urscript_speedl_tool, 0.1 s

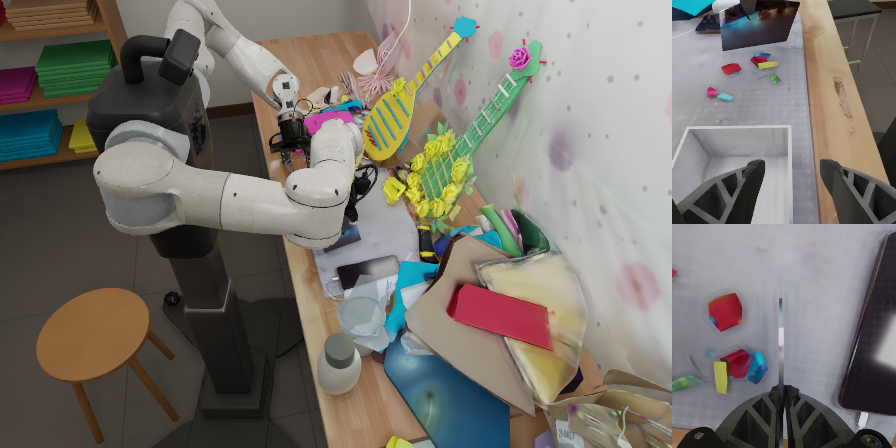R 6 880 844, 5 99 -11, 45 -12 -89, 2. L -102 882 1066, 18 61 -77, -97 0 -23, 37. Camera 945, 0 71 70, 100 0 0

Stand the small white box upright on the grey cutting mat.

speedl(in_tool([-0.003, 0.004, 0.008, 0.00, 0.00, 0.00]), a=5) # right
rq_move(255) # right
speedl(in_tool([-0.007, 0.002, 0.005, 0.00, 0.00, 0.00]), a=5) # left
rq_move(148) # left
